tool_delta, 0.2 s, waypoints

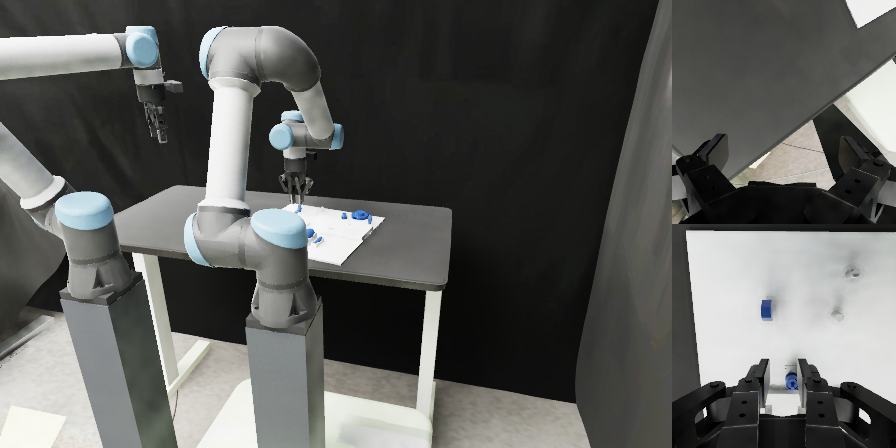R -142 512 1465, 0 100 1, 91 0 -41, 23. L -531 258 1304, -1 100 3, 56 3 -83, 85. Camera 585, 0 38 92, 100 1 0

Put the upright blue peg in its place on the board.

R517494502500500501500
